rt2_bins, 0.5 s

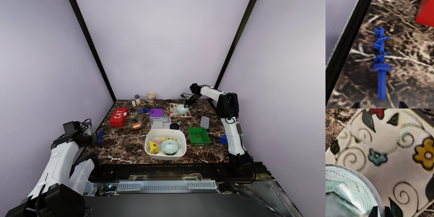R 504 -210 87, 20 40 -89, 64 -74 -19, 9. L 173 479 81, 55 20 -81, 33 -94 -1, 42. Camera -170 14 643, 76 -1 -65, -1 -100 0

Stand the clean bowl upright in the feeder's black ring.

0 82 140 127 128 126 161 255 128 128 128 128 128 128 141
